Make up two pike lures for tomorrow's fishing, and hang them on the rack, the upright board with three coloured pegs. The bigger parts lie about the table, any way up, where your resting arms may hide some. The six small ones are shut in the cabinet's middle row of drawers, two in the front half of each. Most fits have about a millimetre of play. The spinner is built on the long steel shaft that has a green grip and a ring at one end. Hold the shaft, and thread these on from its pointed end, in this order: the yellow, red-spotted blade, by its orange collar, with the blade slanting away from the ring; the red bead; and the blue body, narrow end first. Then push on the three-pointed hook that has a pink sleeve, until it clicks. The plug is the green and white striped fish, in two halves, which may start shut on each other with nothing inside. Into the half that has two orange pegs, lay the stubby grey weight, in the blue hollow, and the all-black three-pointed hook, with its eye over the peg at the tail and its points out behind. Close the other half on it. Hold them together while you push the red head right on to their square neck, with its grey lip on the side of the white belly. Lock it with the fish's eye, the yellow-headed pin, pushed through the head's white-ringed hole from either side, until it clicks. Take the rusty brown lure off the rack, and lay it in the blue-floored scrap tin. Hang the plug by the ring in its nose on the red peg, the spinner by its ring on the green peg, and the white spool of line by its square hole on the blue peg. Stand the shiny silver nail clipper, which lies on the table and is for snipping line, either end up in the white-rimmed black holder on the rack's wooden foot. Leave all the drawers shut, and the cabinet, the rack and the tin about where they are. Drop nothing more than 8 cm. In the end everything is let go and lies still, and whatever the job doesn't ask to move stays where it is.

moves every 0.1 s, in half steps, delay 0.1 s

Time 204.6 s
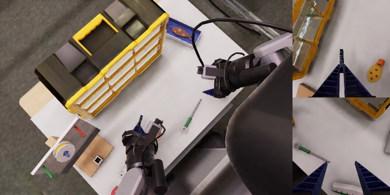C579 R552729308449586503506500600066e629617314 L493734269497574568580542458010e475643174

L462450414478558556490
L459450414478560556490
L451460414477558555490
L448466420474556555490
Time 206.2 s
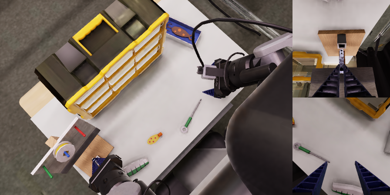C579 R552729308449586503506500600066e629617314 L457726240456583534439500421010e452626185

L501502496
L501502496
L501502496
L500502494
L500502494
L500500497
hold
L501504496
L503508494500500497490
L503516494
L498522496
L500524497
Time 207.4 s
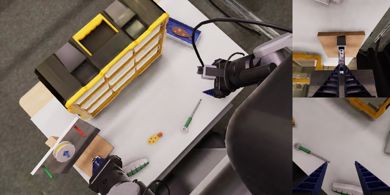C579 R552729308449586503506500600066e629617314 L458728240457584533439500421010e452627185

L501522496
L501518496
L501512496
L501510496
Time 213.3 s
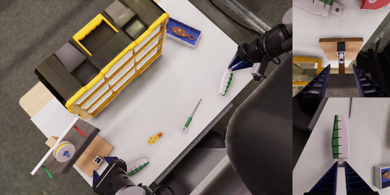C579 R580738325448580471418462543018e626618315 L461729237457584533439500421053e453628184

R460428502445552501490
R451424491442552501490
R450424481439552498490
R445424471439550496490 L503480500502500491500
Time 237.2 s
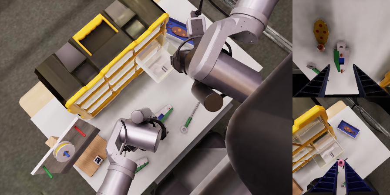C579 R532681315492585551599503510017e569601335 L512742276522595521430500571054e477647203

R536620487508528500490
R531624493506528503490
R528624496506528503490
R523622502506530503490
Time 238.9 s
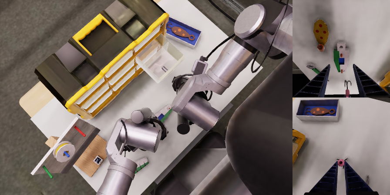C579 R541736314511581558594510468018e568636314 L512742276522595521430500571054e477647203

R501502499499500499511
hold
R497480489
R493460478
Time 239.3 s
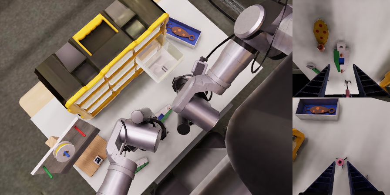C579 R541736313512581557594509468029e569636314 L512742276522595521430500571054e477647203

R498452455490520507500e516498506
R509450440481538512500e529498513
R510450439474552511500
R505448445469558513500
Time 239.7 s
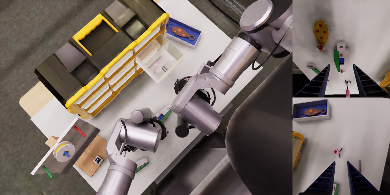C579 R542727304518586547586510449029e572635316 L512742276522595521430500571054e477647203

R494444465472562513500
R490442475474562511500
R478438494475564510500
R473436505476568505500e520464535
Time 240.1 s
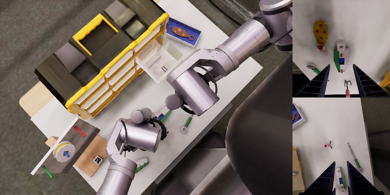C579 R542715296526595517553501415029e579631321 L512742276522595521430500571054e477647203

R460434526482572505500e509458535
R450434543486574503500
R440436559494580503500
R434440572501586501500
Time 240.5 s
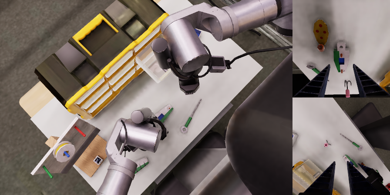C579 R534702301525596490501489401029e582624327 L512742276522595521430500571054e477647203

R432458574512584505500e487466520
R434476572520582508500e485470516
R451502547523568510500
R463520526525556512500
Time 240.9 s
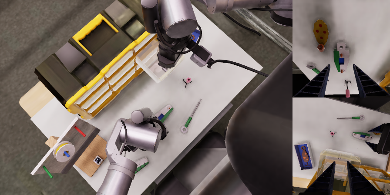C579 R521695316513598488442497419029e580620330 L512742276522595521430500571054e477647203

R485546502512528508500
R496564496503506503500
R504566498e503544467
R503556497e503546464
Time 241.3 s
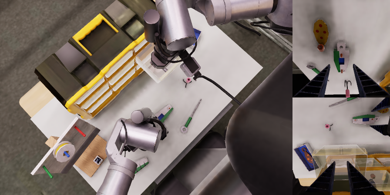C579 R517705318506600495428501431029e580625327 L512742276522595521430500571054e477647203

R504530498
R501506501
hold
hold
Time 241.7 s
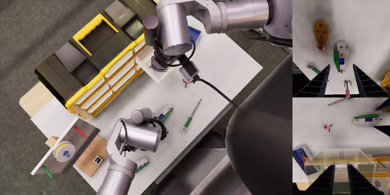C579 R517710318507600494428501431029e580630322 L512742276522595521430500571054e477647203

hold
R499512499499506501500
R501522499499510501500
R506526497499510499500
R504518498501506499500e502526474
R503514500e503528470
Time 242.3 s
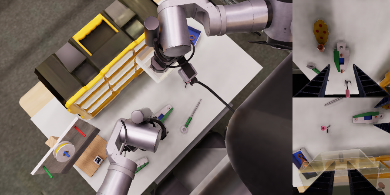C579 R517714318506600494424501435029e581632321 L512742276522595521430500571054e477647203

R501512496
R501512499
R501512499
R503512500e501516482
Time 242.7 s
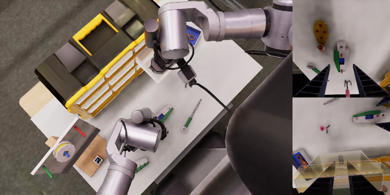C579 R517716317506600494423501436029e581635317 L512742276522595521430500571054e477647203

R503512500e502520477
R503508497
hold
hold
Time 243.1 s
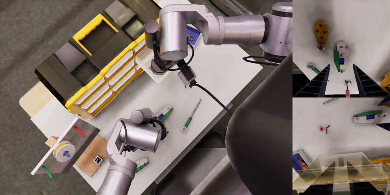C579 R518718317506600494423501436029e581638315 L512742276522595521430500571054e477647203

hold
hold
R500502500500500500471
R500500500500500500471
R500500500499500501484
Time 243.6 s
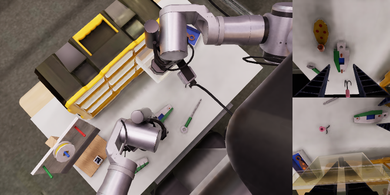C579 R518718317506600494423501436014e581638314 L512742276522595521430500571054e477647203

R500500500499500501489
R500500500500500500489
R500500500500500500489
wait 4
R496478502 L485496484500506503500
R493454505 L470494467502510504500
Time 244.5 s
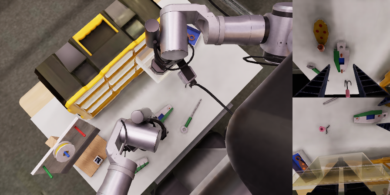C579 R518717317506600493423501436012e581637315 L511742276521595521431500572054e476647202

R486428509 L451490441500512503500
R486414512 L441486425501512501500
R485412511499488501490e484480521 L428484415501510501500
R486416506499476501490e483474525 L430480414501508501500e465466417
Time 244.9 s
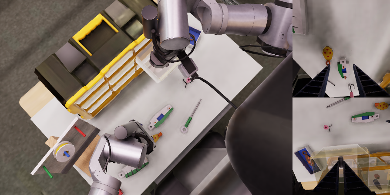C579 R517703319507600493424501435012e580634319 L500740263521596520437498578054e468642191

R501446463496448502490 L424480414501508501500e471462416
R516472423496420502490 L427482411500508500500
R528508393494420500490 L421482414500506503500
R527528384497428500490e500500500 L424482414501506501500
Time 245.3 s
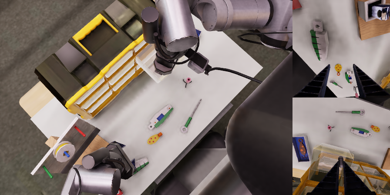C579 R518694309509599493459498409012e578631321 L484736244521596519442497582054e460632175

R526550383499430501490e490502496 L427482417
R522560393499432501490 L427484420
R513578403500434500490 L443488437e498468460
R505592415501432501490 L457494452e506482470
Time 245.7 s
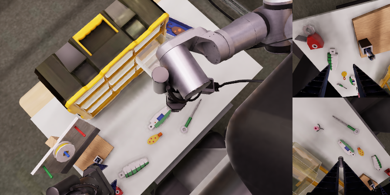C579 R522705286510599498509497400012e576633319 L469732227521596519445496583054e455621164

R492608447501434501490e465520468 L481498477
R480618474501436501490 L490500493
R471614508504446501490
R466604526504454501490
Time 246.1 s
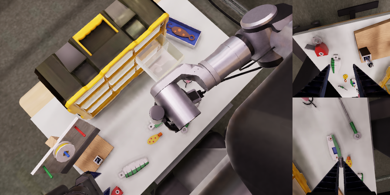C579 R519728275508600503556498417012e569638311 L465732222521596519444496583054e456619161

R474580528504474501490
R492558517504492498490e490516469
R499530507e500514479
R500508500
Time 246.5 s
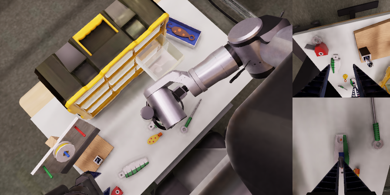C579 R514742279507600506569500428012e564640306 L465732223521596519444496583054e456619161

R497500500
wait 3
R500502500
R501506499
R501510499
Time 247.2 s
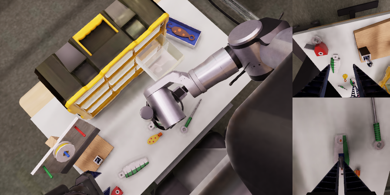C579 R514743279507600507569500428012e564641305 L465732223521596519444496583054e456619161

R501510499
R500508500
R500508500
R501510499
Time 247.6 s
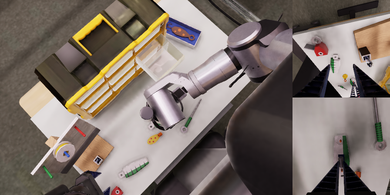C579 R514745279507600506569500428012e563641304 L465732223521596519444496583054e456619161

R501508499
hold
hold
hold
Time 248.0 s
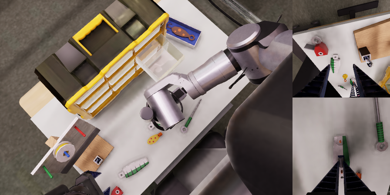C579 R514746279507600506569500428012e563641303 L465732223521596519444496583054e456619161

hold
R500500500499500501514
R500500500499500501507
hold
hold
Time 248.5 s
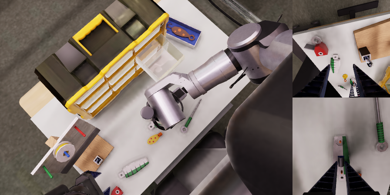C579 R514746279506600506569500428019e564641303 L465732223521596519444496583054e456619161

R499476499
R499454499
R508452483496484513500
R523460466493466523500
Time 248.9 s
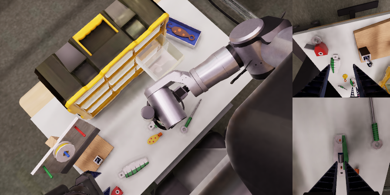C579 R515741279504600506570501429019e567640307 L465732223521596519444496583054e456619161

R539468463497454530500
R538468470502448540500
R539470484510446539500
R533470500519448539500e593482520
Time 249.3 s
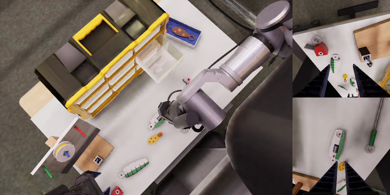C579 R520734275477597505587523457019e583637315 L465732223521596519444496583054e456619161

R525470517526452537500e590482509
R525472529531456534500
R517472537537458531500
R516474545541462529500
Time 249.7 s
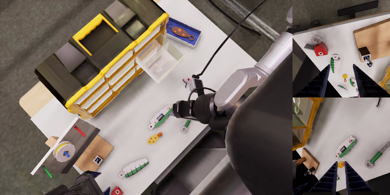C579 R524727281448584512585553499019e600633318 L465732223521596519444496583054e456619161

R512474552547464529500e564486486
R512478557551466527500e560488482
R508478562555470523500
R509480565558470520500
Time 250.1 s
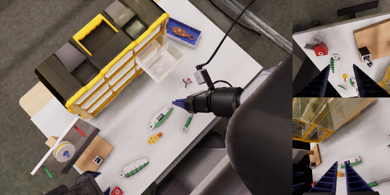C579 R524720292426563522565563542019e611629316 L465732223521596519444496583054e456619161

R507478561562470519500
R510480560566474517500
R505480551569474514500e508512483
R506480546573474510500
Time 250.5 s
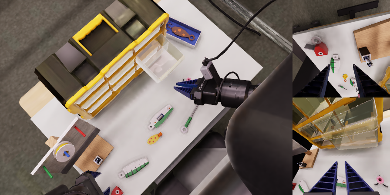C579 R525714304412539528543541580019e614630315 L465732223521596519444496583054e456619161

R506482538564480507500
R504486525555482505500
R494494522533488503500
R483500528513496501500
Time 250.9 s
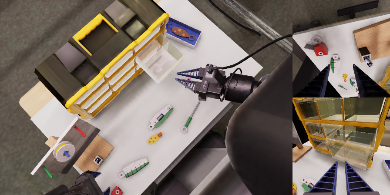C579 R525710310406522527528504596019e613632312 L465732223521596519444496583054e456619161

R468498535
R459498541
R451496553
R446496559
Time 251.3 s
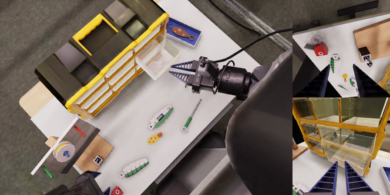C579 R519710317406521526527500596019e609632315 L465732223521596519444496583054e456619161

R443496562
R445496560
R457496547
R469496534
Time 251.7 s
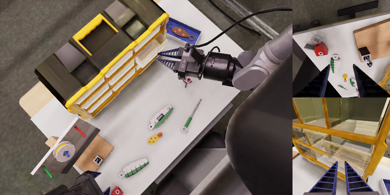C579 R508710328406521526527500596018e603632318 L465732223521596519444496583054e456619161

R478498524
R481498523
R489498515
R496498507
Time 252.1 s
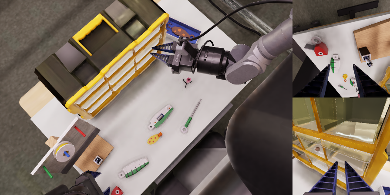C579 R504710333406521526527500596018e600632319 L465732223521596519444496583054e456619161

R497498503
R497498503
R497498503
R497498503
R497498503
R499498504
R499498504
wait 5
Re523510483
Re544520464
R503502503e537518466
